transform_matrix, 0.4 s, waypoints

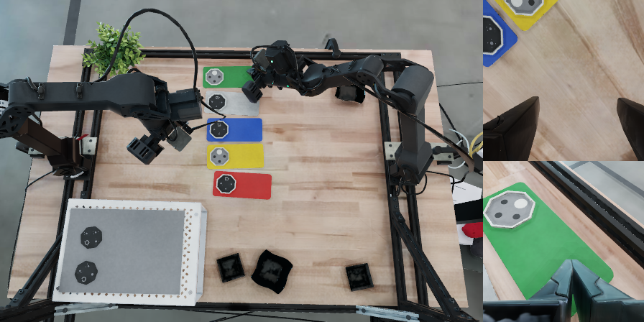R 301 -28 32, 45 64 -62, 82 -58 0, 0. L 48 179 149, 0 -1 -100, -80 60 -1, 56. Camera -216 -15 938, 25 1 -97, 2 -100 -1
right matrix: 0.360 0.818 0.449 0.301 0.509 -0.576 0.640 -0.028 0.782 -0.002 -0.623 0.032; gripper: 0.000
left matrix: -0.603 -0.798 -0.002 0.048 -0.798 0.603 -0.012 0.179 0.011 -0.005 -1.000 0.149; gripper: 0.056

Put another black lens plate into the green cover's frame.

right matrix: 0.360 0.818 0.449 0.301 0.509 -0.575 0.641 -0.027 0.782 -0.002 -0.623 0.032
left matrix: -0.942 -0.337 -0.009 -0.060 -0.337 0.941 -0.018 0.246 0.014 -0.014 -1.000 0.187; gripper: 0.057
